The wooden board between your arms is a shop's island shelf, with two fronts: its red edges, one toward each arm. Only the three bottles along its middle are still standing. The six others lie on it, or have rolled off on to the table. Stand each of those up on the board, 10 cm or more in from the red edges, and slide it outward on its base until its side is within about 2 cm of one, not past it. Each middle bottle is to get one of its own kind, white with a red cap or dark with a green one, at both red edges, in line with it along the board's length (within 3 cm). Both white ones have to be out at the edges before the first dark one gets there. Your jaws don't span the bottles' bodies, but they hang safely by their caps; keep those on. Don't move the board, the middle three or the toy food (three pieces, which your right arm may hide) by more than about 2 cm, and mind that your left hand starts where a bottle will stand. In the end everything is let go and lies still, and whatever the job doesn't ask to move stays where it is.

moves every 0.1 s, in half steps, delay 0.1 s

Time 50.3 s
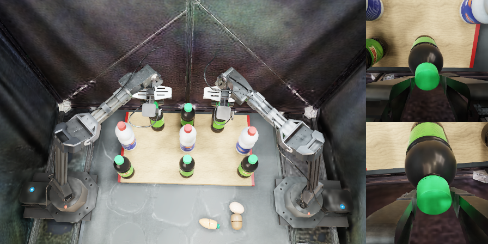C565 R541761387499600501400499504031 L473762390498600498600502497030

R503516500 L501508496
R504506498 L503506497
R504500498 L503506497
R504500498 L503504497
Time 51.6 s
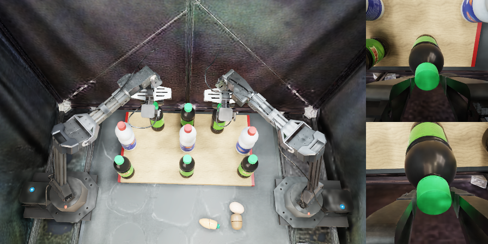C565 R541763387497600501400497502031 L473762390499600499600501496030

L501504499
R501500499500500500520 L501506496499500501520
R500502497500500500520 L501506496499500501520
R501500487500500500514 L502508491500500500513
R499500477 L502508486
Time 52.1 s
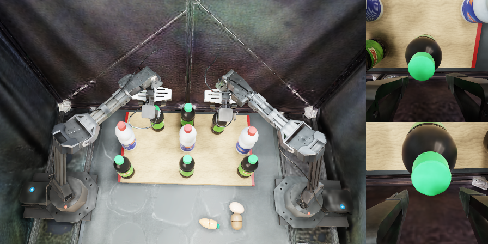C565 R542764386498600500400498502050 L473765389498600498600502495050

R496494480 L502504489
R493490486 L501488493
R492490491 L500480497
R493488493 L500478497
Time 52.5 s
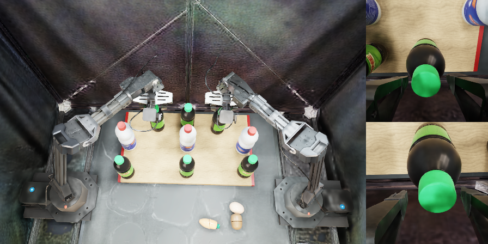C565 R542764385498600500400498502050 L474767388497600498600502495050

R494492495 L499480499
R497494497 L499478499
L499484499
L500490500
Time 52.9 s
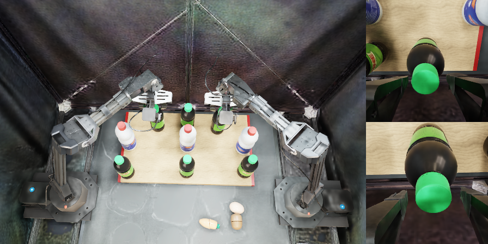C565 R542763384498600500400498502050 L474765388499600499600501495050

L500494500
hold
L501496501
hold
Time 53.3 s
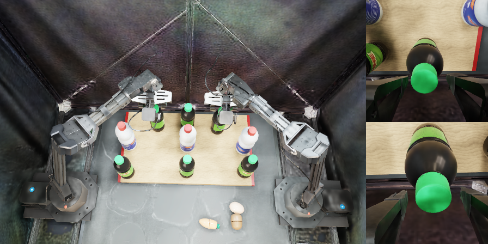C565 R542763384498600500400498502050 L474765388499600499600501496050

hold
hold
L505498497
L508498494
L508500494
L504502498
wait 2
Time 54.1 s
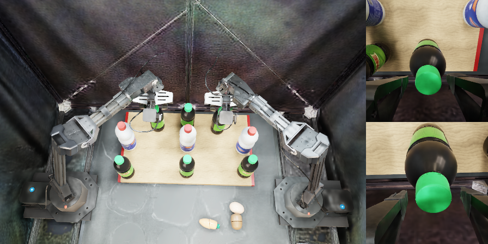C565 R542763384498600500400498502050 L475764387499600499600501495050

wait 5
R500500500500500500460 L500502500499500501460
R500500500500500500460 L500502500499500501460
R500500500500502500463 L500504500499500501464
R500500500500500500470 L499504499499500501471
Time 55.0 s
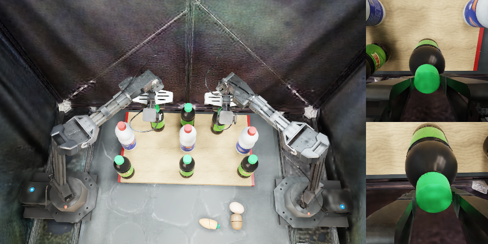C565 R542763384498600500400498502031 L475764387499600499600501495031

R500500500500500500470 L500506500499500501471
R500500500500500500470 L500504500500500500471
R504500501 L496506499
R510500501 L490506499
R526500501 L472504499499500501490
R538500499 L456506501
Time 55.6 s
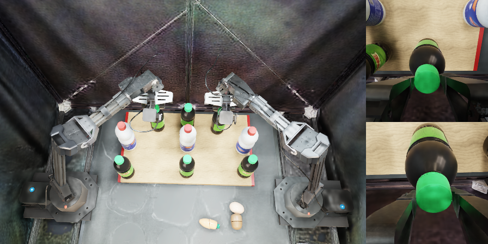C565 R542763384497600501400497502031 L474764387499600500600501495031

R558502501 L438506504499500504490
R570502503 L421504508499498507490
R578502505 L410506511499498507490
R581502505 L406506513499496507490
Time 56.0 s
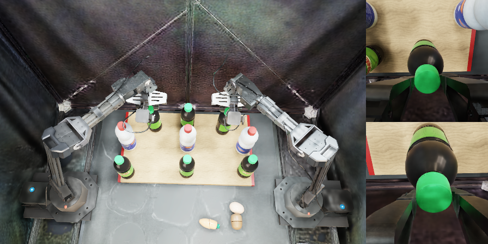C565 R551763384497600500400497501031 L466764386499600499600501493030

R578502502500502497490 L406506513499496507490
R577502501 L406508513501496508490
R567502500 L416506511501496508490
R561502500 L424506510499496507490
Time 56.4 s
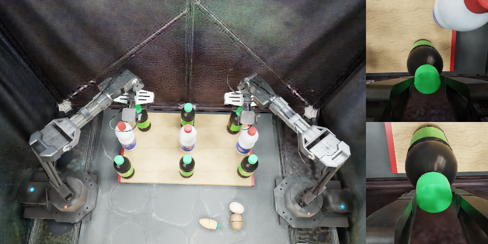C565 R563763384498600500400498502031 L454764387497600499600503494030

R545502500 L438506507500498506490
R534502501 L449506506
R520502499 L462506507
R511502499 L472506505
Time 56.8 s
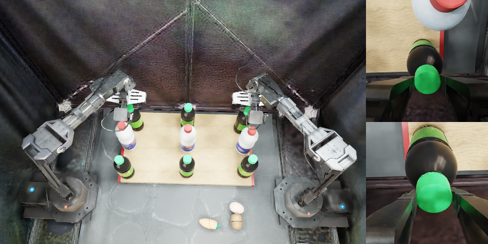C565 R569764384498600501400498502031 L448764388496600500600504494030

R508502499 L476506506
R507500498 L478506504
R508500499 L478506504
R508502499 L478504507
R507502501 L482506505
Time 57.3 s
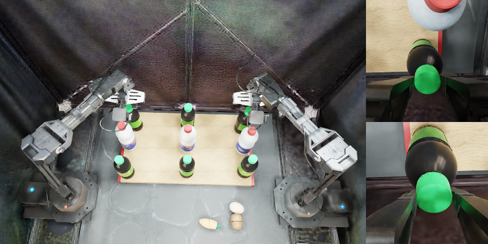C565 R569764384498600500400498502031 L447764388496600500600504494030

R506502500 L486504504
L490506502
L494504500
L496504502
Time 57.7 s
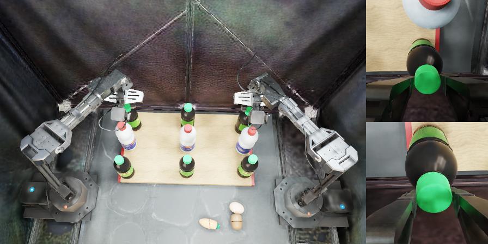C565 R570764384498600500400498502031 L445764389495600500600505495030

L496502502
L497504500
L497502500
L497502500
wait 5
L499500501
L499498501
L497498500
L496500499
hold
L501502499
L503502500
L503504500
L503504500
L504502498
L504502498
L504502498
L504502498
L504502498
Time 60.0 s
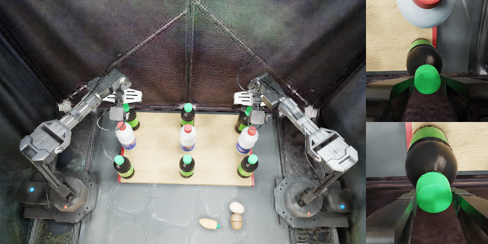C565 R570764384498600501400498502032 L444764389494600500600506495032

L503502500
L503502500
L504502498
L504502498
L504502498
L504502498
L504502498
R500500500501500499527 L504502498499500499527
R500500500501500499527 L504502498499500499527
R500488500500500500522 L504490498499500499522
R499476499500500500505 L514474493
R498438496 L514438493
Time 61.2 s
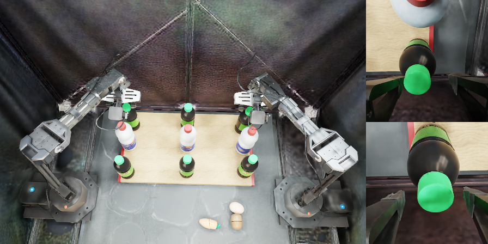C565 R570763384499600500400499502056 L442764389493600498600507496056

R500408497 L512406492
R508390485 L505388483
R514386478 L497380473504502496500
R523408467 L488398463504504496500
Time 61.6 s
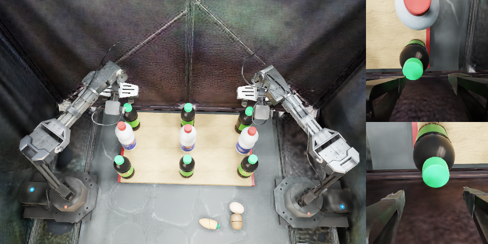C565 R572745381499600500400499502056 L440747386491600497600509497056

R530432463 L482418457505504494500
R526462467 L486446461504504493500
R520480475 L491466468504504493500
R510496485 L496482478502502494500
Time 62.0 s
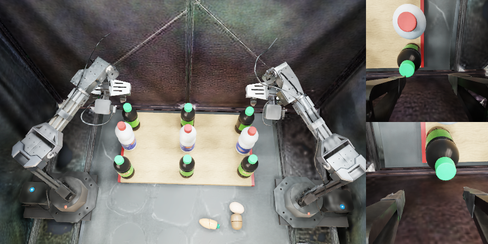C565 R577737375498600502400498503056 L436740382492600498600508496056

R504502493 L505488486
L509490492
L512490492
L512490492
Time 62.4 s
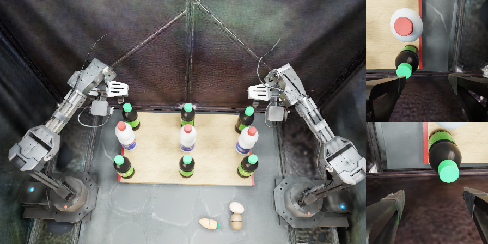C565 R577737375499600502400499502056 L435739381493600499600507497056

L512490492
L510492495
L508496494
L507496495
L504498498
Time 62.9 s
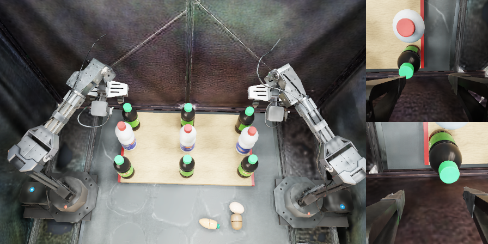C565 R577737375499600501400499502056 L436739380494600499600506496056

hold
hold
hold
hold
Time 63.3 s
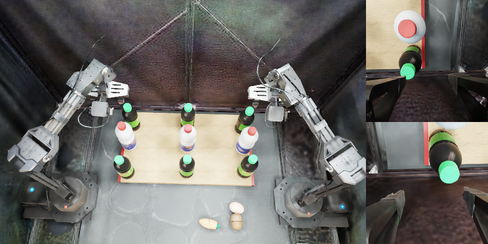C565 R577737375499600501400499502056 L436739380494600499600506495056

hold
hold
hold
hold
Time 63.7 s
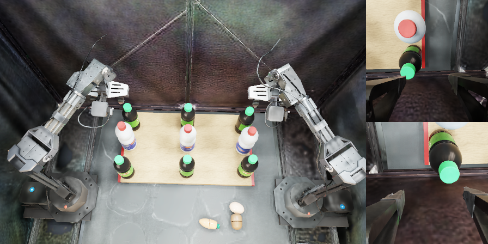C565 R577737375499600501400499502056 L436739380494600499600506495056

hold
hold
hold
hold
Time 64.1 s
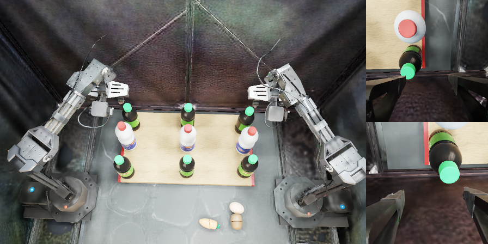C565 R577738375499600501400499502056 L436739380494600499600506495056

hold
hold
hold
hold
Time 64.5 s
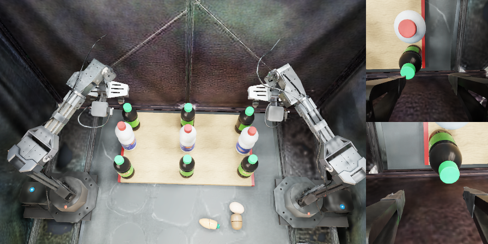C565 R577738375499600501400499502056 L436739380494600499600506495056

done
